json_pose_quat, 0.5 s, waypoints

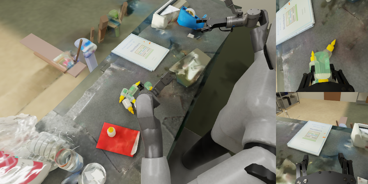R 370 -424 188, 88 39 -28, 41 -91 -1, 72. L 422 35 83, 37 -61 -70, -85 8 -52, 36. Camera 201 427 761, 30 -44 -84, -83 -56 0
{"right": {"position": [0.370, -0.424, 0.188], "rotation": [0.129, -0.783, -0.162, -0.587], "gripper": 0.072}, "left": {"position": [0.422, 0.035, 0.083], "rotation": [0.040, 0.557, -0.734, 0.387], "gripper": 0.036}}

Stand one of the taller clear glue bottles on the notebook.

{"left": {"position": [0.455, -0.040, 0.096], "rotation": [-0.099, 0.303, -0.881, 0.348], "gripper": 0.020}}
